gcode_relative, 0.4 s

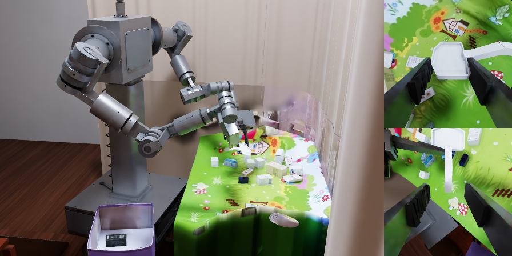R 533 -137 256, -7 54 -84, 59 -65 -48, 44. L 576 -34 206, 35 -45 -82, -75 -66 4, 42. Camera 943 -1737 923, -32 88 -34, 94 34 0

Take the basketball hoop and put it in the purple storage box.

T1 G91 G1 X0.4 Y8.8 Z-11.6 A0.7 B0.6 C-0.1 S44.1
T2 G91 G1 X0.0 Y0.0 Z0.0 A0.0 B0.0 C0.0 S37.6
